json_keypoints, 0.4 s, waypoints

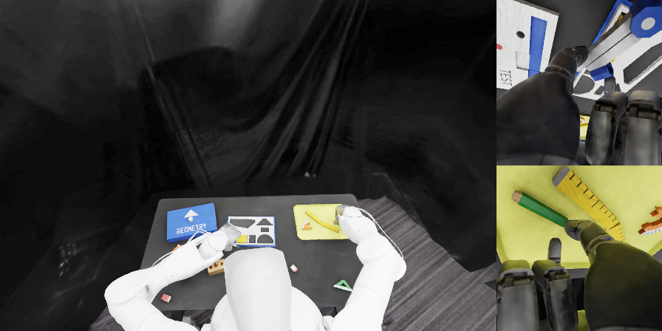R 564 -458 39, 2 3 -100, -85 53 0, 16, tips -42 -84 196, -40 -105 195, -22 -77 99, -3 -78 93, 16 -85 82. L 450 103 120, 19 9 -98, 88 -46 13, 36, tips -51 70 198, -51 116 198, -28 75 100, -8 77 94, 9 86 86. Camera -46 25 1231, 66 -2 -75, -7 -100 -3
{"right": {"points": [561.6, -462.2, 159.1, 579.6, -467.9, 39.3, 548.9, -448.8, 39.2], "thumb": [-42.2, -83.6, 195.8], "index": [-40.4, -104.6, 194.7], "middle": [-22.3, -77.0, 98.6], "ring": [-2.7, -78.2, 93.2], "little": [15.9, -85.1, 82.5]}, "left": {"points": [426.6, 91.9, 236.8, 474.4, 90.2, 123.2, 424.8, 116.1, 116.0], "thumb": [-50.8, 69.8, 198.3], "index": [-51.1, 116.4, 197.6], "middle": [-27.5, 74.8, 99.9], "ring": [-7.8, 76.7, 94.0], "little": [9.4, 86.0, 86.1]}}

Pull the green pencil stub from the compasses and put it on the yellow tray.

{"right": {"points": [561.9, -462.7, 168.2, 580.7, -469.2, 48.3, 548.0, -448.8, 48.3], "thumb": [-42.0, -83.9, 195.7], "index": [-40.4, -104.5, 194.7]}, "left": {"points": [465.8, 194.2, 188.3, 480.2, 197.0, 68.8, 460.2, 198.2, 68.1], "thumb": [-51.0, 69.5, 198.4], "ring": [-7.7, 76.6, 94.1]}}
